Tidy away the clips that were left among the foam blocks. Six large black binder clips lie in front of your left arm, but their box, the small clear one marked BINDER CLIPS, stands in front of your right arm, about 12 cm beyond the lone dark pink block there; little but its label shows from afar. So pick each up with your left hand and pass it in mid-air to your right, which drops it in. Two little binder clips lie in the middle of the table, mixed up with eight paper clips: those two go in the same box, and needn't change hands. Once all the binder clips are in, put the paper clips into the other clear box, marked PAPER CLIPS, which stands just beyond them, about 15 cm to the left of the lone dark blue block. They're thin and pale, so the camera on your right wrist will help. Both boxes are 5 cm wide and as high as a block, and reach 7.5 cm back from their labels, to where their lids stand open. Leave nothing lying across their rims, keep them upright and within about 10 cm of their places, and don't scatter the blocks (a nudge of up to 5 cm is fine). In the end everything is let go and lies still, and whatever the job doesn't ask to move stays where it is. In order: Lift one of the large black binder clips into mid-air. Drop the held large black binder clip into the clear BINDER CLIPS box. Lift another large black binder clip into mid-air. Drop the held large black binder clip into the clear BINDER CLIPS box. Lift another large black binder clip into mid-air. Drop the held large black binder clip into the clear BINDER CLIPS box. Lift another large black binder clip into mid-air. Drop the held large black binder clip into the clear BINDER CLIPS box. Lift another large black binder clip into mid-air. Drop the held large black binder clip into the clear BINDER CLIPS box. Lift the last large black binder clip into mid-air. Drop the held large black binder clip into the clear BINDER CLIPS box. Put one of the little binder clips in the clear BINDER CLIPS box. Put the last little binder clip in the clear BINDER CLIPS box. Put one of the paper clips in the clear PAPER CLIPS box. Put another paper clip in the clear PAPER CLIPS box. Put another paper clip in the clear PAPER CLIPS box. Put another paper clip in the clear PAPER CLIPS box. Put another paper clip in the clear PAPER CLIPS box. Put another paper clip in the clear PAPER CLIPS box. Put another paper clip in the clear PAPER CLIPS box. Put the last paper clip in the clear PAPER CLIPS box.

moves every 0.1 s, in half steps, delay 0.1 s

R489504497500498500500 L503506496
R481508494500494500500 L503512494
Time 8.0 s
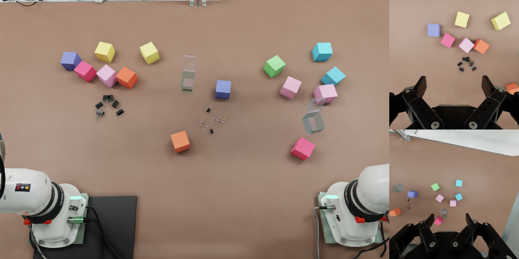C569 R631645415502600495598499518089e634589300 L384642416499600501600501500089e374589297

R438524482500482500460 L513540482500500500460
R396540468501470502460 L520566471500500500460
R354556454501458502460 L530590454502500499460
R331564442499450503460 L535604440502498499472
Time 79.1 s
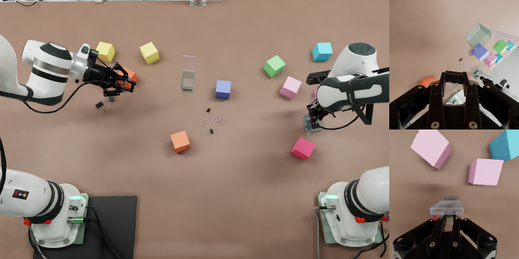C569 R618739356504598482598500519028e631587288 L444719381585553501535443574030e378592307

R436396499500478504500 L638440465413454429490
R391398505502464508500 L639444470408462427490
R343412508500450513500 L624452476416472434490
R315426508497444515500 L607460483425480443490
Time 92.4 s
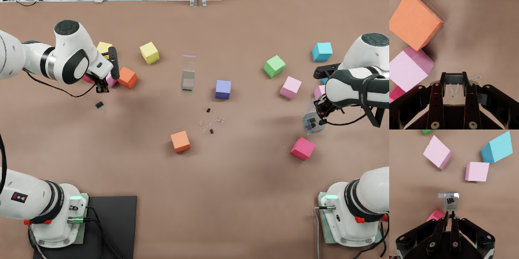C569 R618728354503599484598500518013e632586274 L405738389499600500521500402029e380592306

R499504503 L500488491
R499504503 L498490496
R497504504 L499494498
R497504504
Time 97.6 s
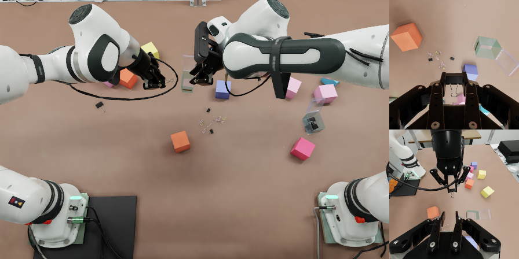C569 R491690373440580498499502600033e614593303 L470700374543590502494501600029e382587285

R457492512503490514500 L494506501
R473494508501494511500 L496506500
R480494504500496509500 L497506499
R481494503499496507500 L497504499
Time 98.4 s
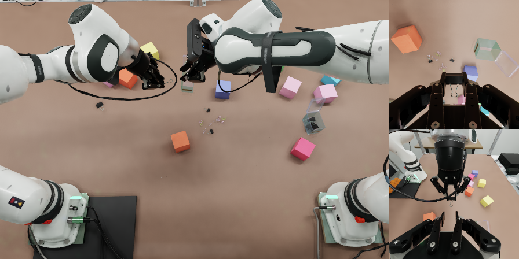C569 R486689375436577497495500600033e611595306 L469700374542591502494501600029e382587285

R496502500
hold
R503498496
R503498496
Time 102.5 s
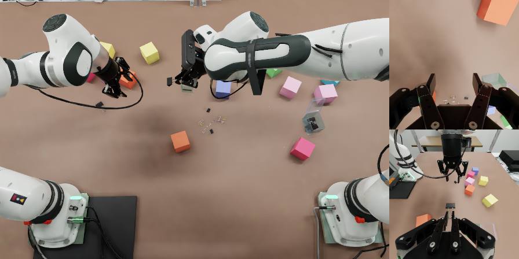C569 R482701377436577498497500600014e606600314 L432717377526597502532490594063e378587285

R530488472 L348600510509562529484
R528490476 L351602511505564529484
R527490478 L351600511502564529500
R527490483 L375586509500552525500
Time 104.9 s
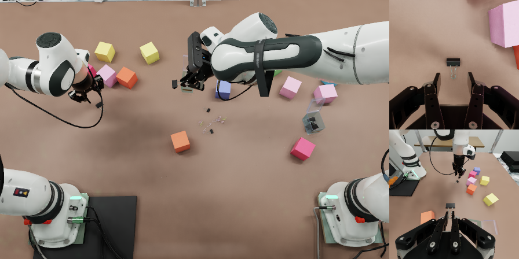C569 R487699373436576497494499600014e610597310 L394741380500600500579500561047e377590301

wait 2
R511504496498502496490 L500504500
R522506495494504494490 L500510500
R570516487486516483490 L499534498
R618526479477528471490 L499556498
R672534468473540458490 L499578498
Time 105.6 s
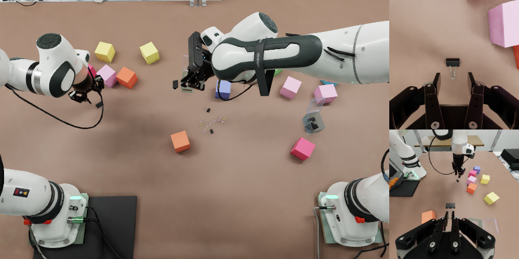C569 R490702373438578495499505600014e611596309 L394742380500600501579499561047e377591304

R707534458470548450490 L498590501
R727528449472554445490 L497578504
R737526446474556444490 L497560506496494502500
R739526445478560444490 L495534512498494501500
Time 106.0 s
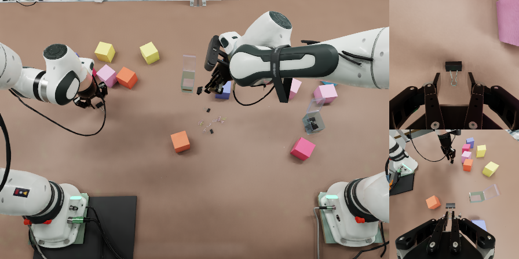C569 R516709369457590493524519595014e616592301 L395753378501600500580499560047e378594311

R738528448481562444490 L495516516498494501500
R736532449485564444490 L495510516
R734532449490564444490 L494510515
R733532450494564447490 L495514512
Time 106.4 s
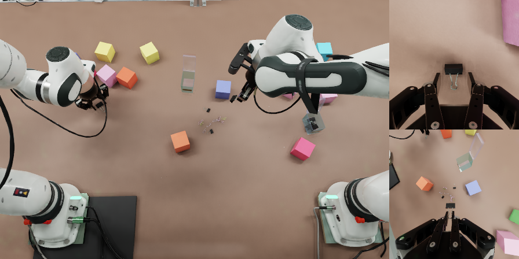C569 R542714364477597491551520584014e622588291 L395754378501600500580499560047e378595314

R731530451497564449490 L495518512
R731528451501566461490 L495518512
R729528452503566469490 L495516512
R731528451505566477490 L493514513
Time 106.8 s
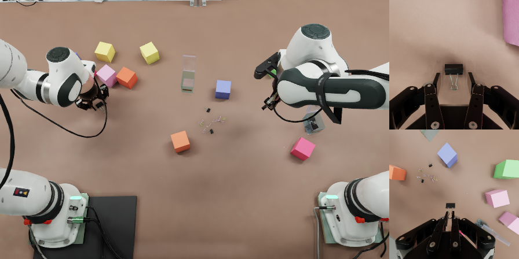C569 R575721358496599489579509560014e627587280 L395755378501600500580499560047e378595314

R731526451507566483490 L493512513
R718524452508564486490 L495510512
R703524455509560488490 L498508508
R654516461509546488490 L500504504501498502460
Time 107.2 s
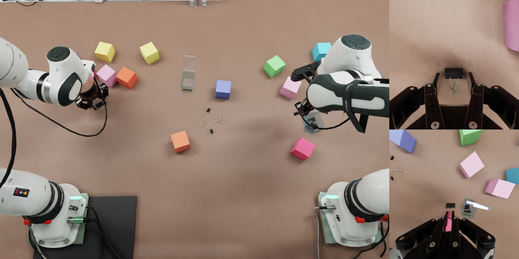C569 R606726353498599489594506533014e631587271 L394756380501600500579500562047e378596316

R610510467509534488490 L502502499501498502460
R564502476508522489490 L504498498500498500460
R538496482509514491490 L504494498500498500469
R526494486507508492490 L503472496500500500472
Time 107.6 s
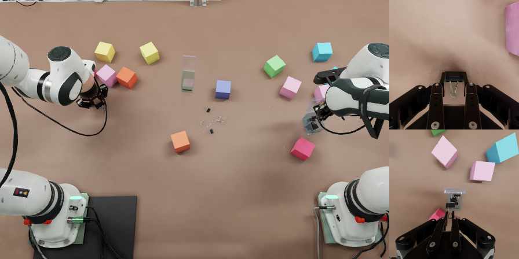C569 R616728351498599490598504522014e631587266 L394757380500600500578500562029e378596316

R525494487507506492490 L503450496500500500472
R525494487507506492490 L503410496500500500472
R525494487507506492490 L502376492
R521494489506506494490 L502376487
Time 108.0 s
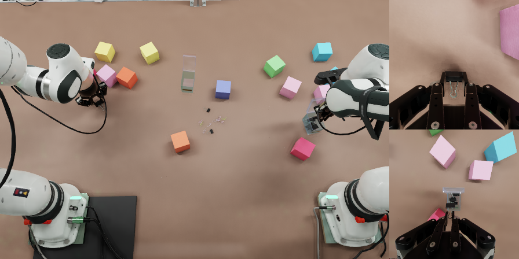C569 R617728350500600490598502520014e631588265 L393751382499600500578500562029e378594312

R515492494505504497490 L507388483
R508492498 L508426477
R504494503 L510460472
R499496503 L511484469
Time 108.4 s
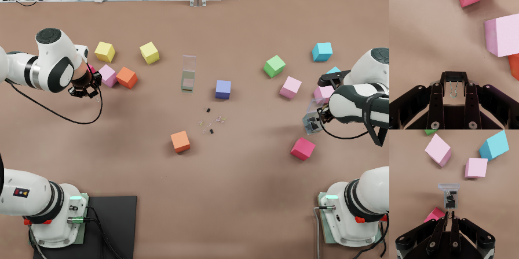C569 R620727349501600493598500519014e631588261 L393738384498600502578500563029e376590301

R496500502 L511494469495502496490
R496502502 L510494472495502496490
R496502502 L510492476
R496502502 L507490480
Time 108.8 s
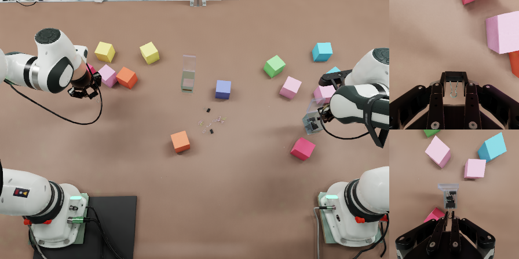C569 R620727349501600493598500519014e632589260 L393738382499600500577500563029e376589300

R496502502 L504488486
R496502500 L500488491
R496502500 L498492496
R496502500 L497496499
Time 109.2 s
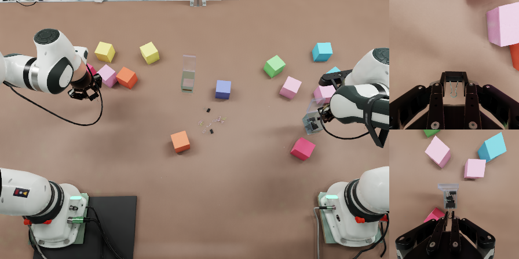C569 R620727349501600493598500519014e632589260 L394737380500600500578500562029e376589298

R496502502
R496502502 L499504503
R496502502 L499504503
R496502502 L499504503
R496502502 L499504503
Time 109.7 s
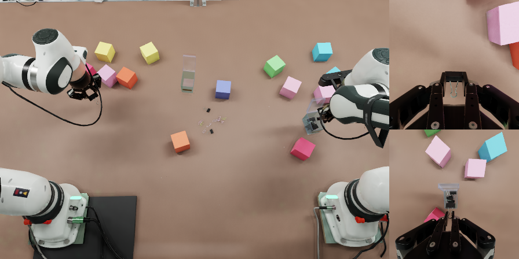C569 R620727349501600493598500519014e632588260 L394736380500600500578500562029e376589297

L499504503
L499504503
L499504503
L499504503
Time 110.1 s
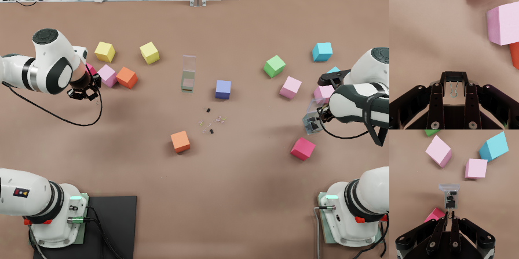C569 R619728350501600492598500519014e632588261 L394736380500600500578500562029e376589297

L499504503
L499504503
L499504503
L499504503
L500502504
L498502505
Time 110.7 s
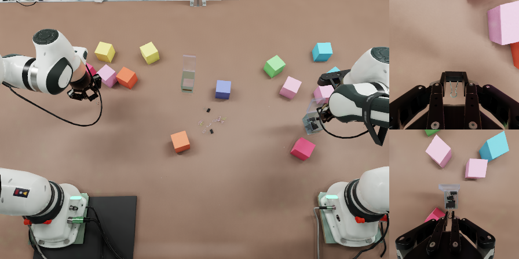C569 R619728350501600492598500519014e632588261 L394737379500600499578500562029e376589297

L499500507
L501500506
L501498506
L500500504
L502500504
hold
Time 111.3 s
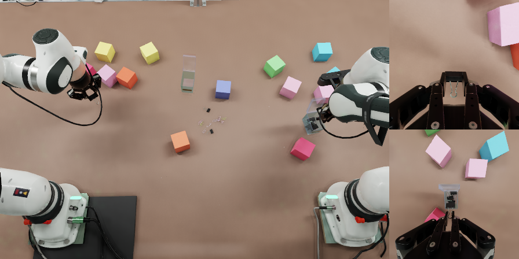C569 R619728350501600492598500519014e632588262 L394737380500600499578500562029e376589298

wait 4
R501504502
R500510504504500500490
R500530512507500501490
R497550520512500500490
R495568523514500501490
R492582523513500502490
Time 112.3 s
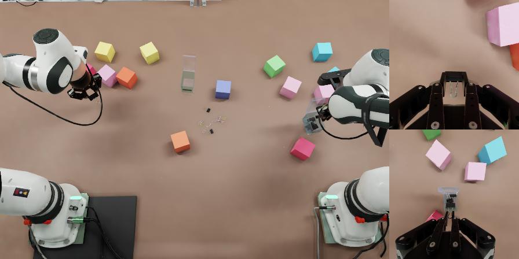C569 R619730353501600498598500519014e631588265 L394737380500600500578500562029e376589298

R491572516508500502490 L506496499500496500490
R491558509 L512494498502494499490
R491538505 L543478495500482496490
R493522504 L571462493500470491490
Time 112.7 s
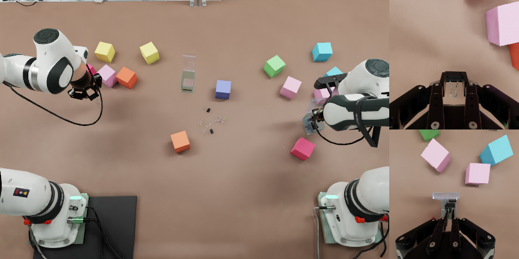C569 R619739354500600501598500519014e631586275 L395737380501600500577499563029e377589297

R493512504 L608442489500458487490
R492506507 L629426482498452483490
R492506507 L641414475495448482490
R493506504 L642410472492446481490
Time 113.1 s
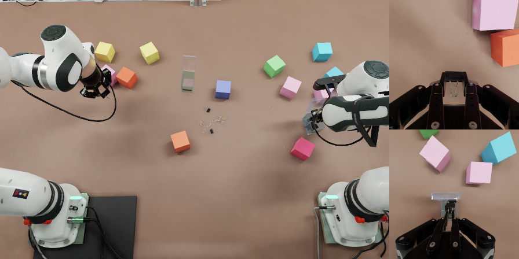C569 R619739355500600502598500519014e631586277 L413730381509600501562493578029e378588294

R496490502502500499514 L639408472492444481490
R498472501500498500514 L638412473490444482490
R490440503500496500514 L636414474488444482490
R483410502500492500507 L636416474485444481490
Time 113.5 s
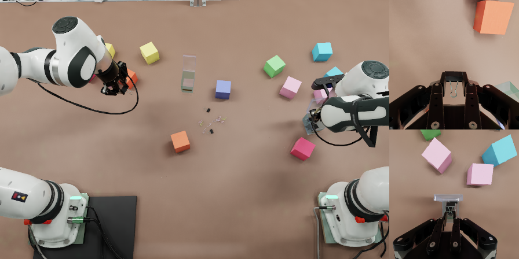C569 R618738355500600501598500519028e631586275 L435719379519598502538490592029e380587289

R438398507503478501500 L636416474485446481490
R398398510504464500500 L637416475482446480490
R355410511504450500500 L630420475483450482490
R331422512503444501500 L621426475481452483490
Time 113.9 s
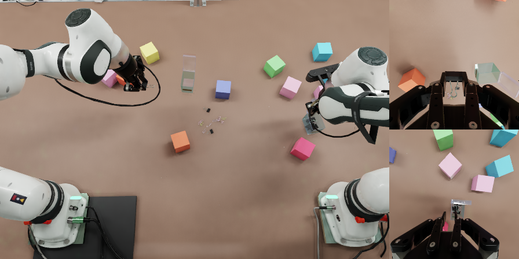C569 R605726358501600502594499533028e631587268 L456708377529596503511493599029e382587287

R322430515499442503505 L589444479484464488490
R320436521497440504505 L560460481486474492490
R318444526495438512505 L531478485490484494490
R319450531494436519500 L514488488492490498490
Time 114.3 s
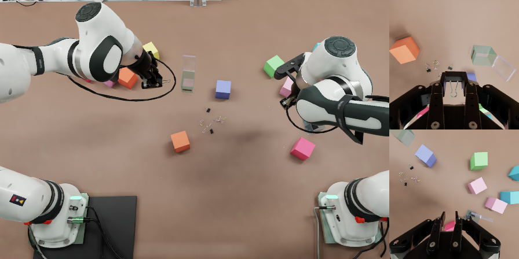C569 R576714361498600506581498559033e630587270 L468701376534594504497497600029e383587286

R318454533494436531500 L508494489493494499490
R318454533495436537500 L507494487493494499490
R318452538501436540500 L507494487493494499490
R317448541507438542500 L507494487493494499490
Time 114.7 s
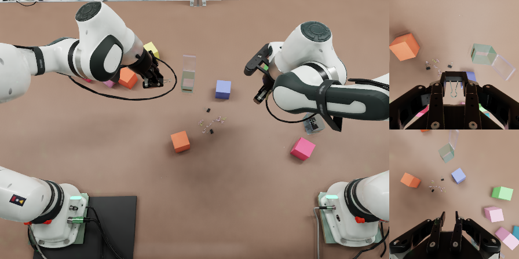C569 R547707364480598502558510581033e627587280 L468701376534594504496498600029e383587286

R316448543511440542500 L506494490496496500490
R316446543514440542500 L503494494
R315446546519442544500 L501496497
R315446549522442545500
